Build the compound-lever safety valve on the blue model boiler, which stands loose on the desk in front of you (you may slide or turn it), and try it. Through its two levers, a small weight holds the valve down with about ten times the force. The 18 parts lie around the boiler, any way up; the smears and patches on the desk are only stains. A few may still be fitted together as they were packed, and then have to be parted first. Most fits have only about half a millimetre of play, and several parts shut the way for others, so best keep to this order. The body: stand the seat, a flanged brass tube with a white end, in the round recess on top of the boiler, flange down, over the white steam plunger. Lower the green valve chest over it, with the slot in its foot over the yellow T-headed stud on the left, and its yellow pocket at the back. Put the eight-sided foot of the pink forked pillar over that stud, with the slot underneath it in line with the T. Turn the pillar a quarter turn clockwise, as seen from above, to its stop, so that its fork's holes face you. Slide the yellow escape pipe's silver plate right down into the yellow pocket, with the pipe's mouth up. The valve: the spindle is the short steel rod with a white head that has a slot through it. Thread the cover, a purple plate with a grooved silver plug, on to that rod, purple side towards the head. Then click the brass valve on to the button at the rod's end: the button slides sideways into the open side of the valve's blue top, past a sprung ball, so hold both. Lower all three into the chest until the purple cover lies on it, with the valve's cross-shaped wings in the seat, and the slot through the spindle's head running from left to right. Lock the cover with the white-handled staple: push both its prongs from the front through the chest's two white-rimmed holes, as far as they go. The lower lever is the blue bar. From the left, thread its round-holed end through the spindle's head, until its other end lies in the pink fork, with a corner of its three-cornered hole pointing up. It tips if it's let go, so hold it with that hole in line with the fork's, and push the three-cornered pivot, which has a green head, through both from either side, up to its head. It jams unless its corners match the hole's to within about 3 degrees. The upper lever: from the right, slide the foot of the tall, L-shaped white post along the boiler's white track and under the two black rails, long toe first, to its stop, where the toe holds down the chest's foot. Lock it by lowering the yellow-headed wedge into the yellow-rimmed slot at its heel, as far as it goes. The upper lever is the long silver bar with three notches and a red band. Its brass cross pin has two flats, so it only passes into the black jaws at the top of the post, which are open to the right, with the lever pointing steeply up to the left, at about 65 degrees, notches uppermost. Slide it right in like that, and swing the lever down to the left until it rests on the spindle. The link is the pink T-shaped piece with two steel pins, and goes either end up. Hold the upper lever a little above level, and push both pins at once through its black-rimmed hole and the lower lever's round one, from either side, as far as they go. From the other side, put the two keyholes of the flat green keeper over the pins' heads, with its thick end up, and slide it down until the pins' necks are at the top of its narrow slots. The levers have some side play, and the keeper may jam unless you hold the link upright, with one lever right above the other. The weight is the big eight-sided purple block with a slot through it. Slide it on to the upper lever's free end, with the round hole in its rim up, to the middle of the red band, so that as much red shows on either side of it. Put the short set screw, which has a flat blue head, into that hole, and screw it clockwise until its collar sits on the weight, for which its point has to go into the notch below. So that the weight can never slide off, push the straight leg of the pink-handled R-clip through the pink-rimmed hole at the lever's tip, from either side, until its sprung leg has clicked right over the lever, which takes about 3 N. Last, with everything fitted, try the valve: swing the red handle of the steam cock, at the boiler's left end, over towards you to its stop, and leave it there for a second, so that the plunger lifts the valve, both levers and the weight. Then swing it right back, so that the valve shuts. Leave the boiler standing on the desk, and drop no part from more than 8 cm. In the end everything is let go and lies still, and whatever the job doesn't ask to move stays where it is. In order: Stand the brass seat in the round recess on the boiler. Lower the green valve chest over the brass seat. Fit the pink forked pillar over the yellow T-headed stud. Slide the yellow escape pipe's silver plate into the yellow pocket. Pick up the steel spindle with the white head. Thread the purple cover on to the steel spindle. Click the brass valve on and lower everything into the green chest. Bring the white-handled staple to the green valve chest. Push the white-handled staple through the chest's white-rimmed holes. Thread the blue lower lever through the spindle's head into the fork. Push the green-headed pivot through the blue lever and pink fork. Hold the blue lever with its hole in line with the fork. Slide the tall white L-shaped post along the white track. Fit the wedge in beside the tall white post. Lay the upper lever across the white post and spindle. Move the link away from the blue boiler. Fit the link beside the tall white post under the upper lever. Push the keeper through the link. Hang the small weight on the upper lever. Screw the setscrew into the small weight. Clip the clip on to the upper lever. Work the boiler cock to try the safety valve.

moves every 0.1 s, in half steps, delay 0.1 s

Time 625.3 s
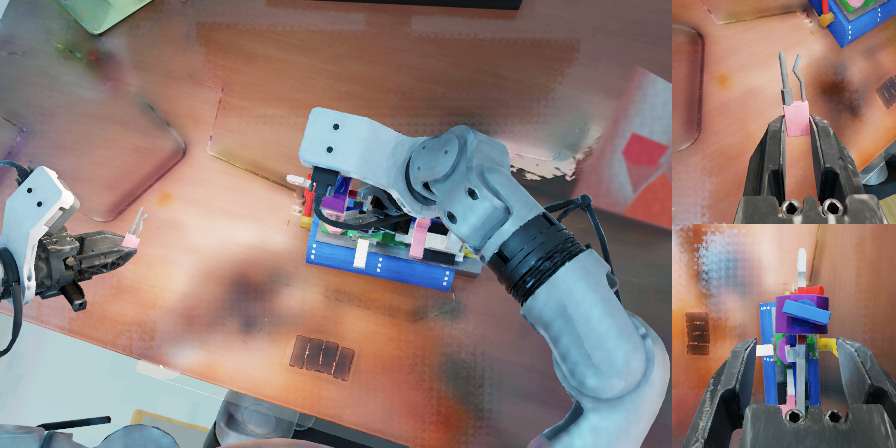C577 R504696302451586513526500597053e547645259 L449714293573560532563458434016e418656246

R500490508 L585460506453488436490
R500490508 L582456502454504444490
R500490510 L554468506472508461490
R500490510 L526480509488504478490
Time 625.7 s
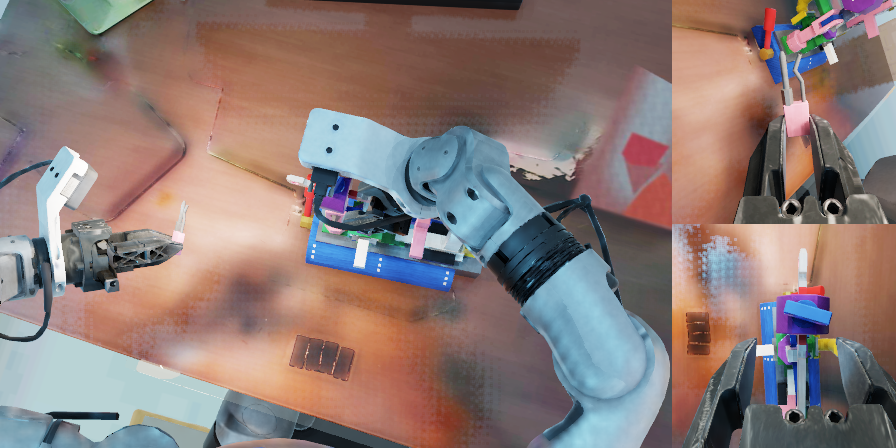C577 R504696302451586513526500597053e547645259 L462710292588541521547424455016e419658251

R500490510 L514484509499490486490
R500490510 L549466513490494467490e485564476
R500490508 L586440522481498447490e489598484
R500490508 L614416531476506429490e504620501
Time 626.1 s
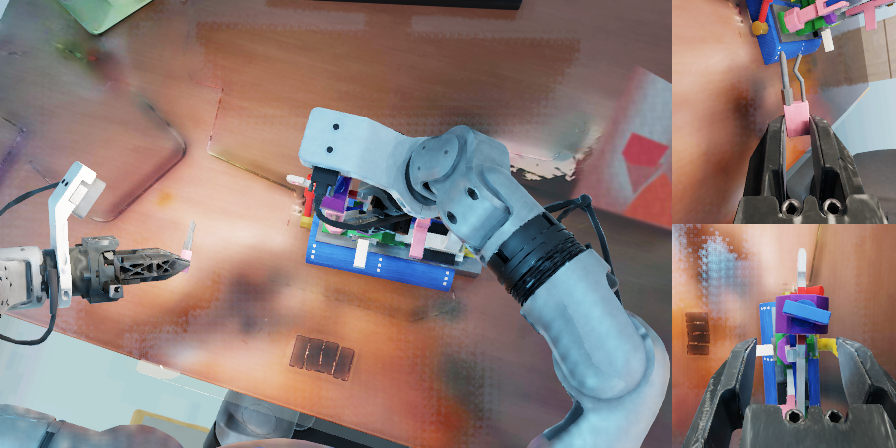C577 R504696302451586513526500597053e547645259 L465714288592537515540414470016e419664252

R500490508 L611410527471510424490
R500490508 L591430515474516438490
R500490508 L570454503475518454490
R502492508 L540474498484512471490
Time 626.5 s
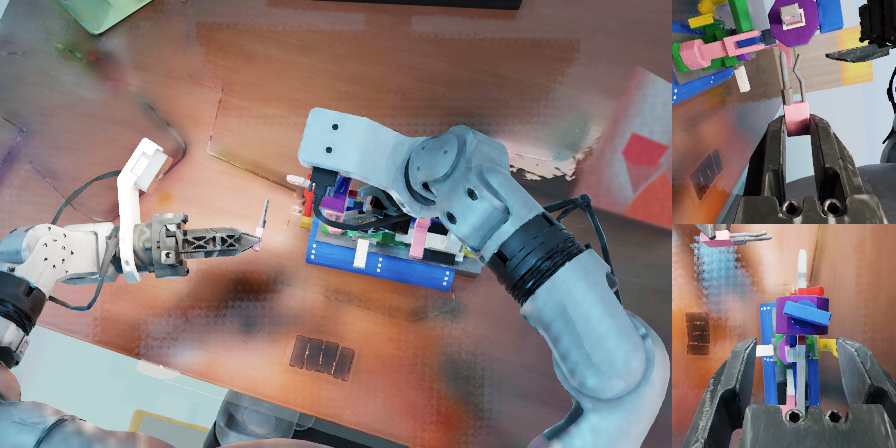C577 R504695302451586513526500597053e547645259 L484703292600500506501401485016e423682255

R502494508 L516484499493504485490
R501496506 L500488502
R501498504 L502484502503500493490
L502484502503500493490
